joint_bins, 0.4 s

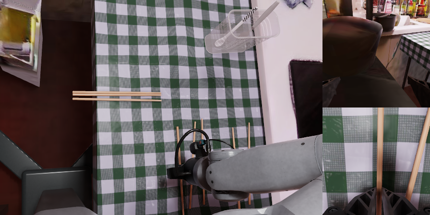R joints 30 -31 -110 -131 119 -7 -25, 100 -319 16, -1 0 -100, 0 -100 0, 5. L joints 160 -58 -134 -107 -48 -12 -45, 244 398 178, 88 -37 -30, -38 -92 3, 83. Camera 150 14 857, 14 -32 -94, -6 -95 31

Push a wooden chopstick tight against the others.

149 116 110 116 133 125 134 0 128 128 128 128 128 128 128 255
